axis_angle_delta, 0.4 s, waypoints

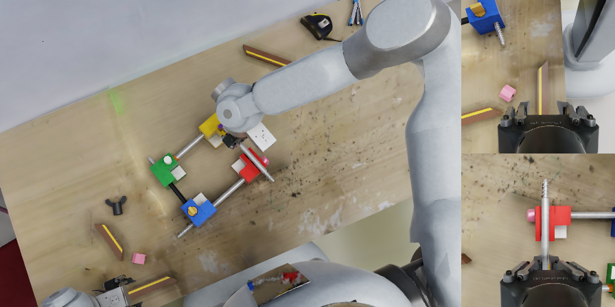R 399 -99 76, 0 0 -100, -29 96 1, 13. L 164 280 73, -1 -26 -97, -100 5 0, 49. Camera 145 41 1239, 20 -9 -98, -42 -91 0

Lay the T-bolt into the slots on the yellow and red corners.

right position: 0.1 -0.1 -1.0; rotation: -0.73 -0.63 -0.26 0.2; gripper: 0.0
left position: 0.0 0.0 0.0; gripper: 5.0
